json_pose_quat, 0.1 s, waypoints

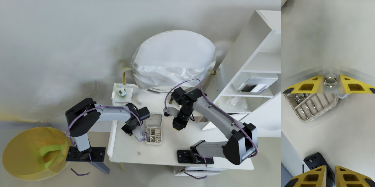R 127 -192 133, -21 15 -97, 83 -49 -25, 10. L 139 58 12, 1 1 -100, -77 64 0, 19. Camera -191 19 896, 57 -1 -82, 2 -100 3
{"right": {"position": [0.127, -0.192, 0.133], "rotation": [0.115, -0.862, -0.490, 0.055], "gripper": 0.010}, "left": {"position": [0.139, 0.058, 0.012], "rotation": [0.005, -0.425, 0.905, 0.002], "gripper": 0.019}}

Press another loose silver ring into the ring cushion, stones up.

{"right": {"rotation": [0.116, -0.863, -0.489, 0.052], "gripper": 0.011}, "left": {"position": [0.139, 0.059, 0.009], "rotation": [0.005, -0.433, 0.901, 0.007], "gripper": 0.010}}
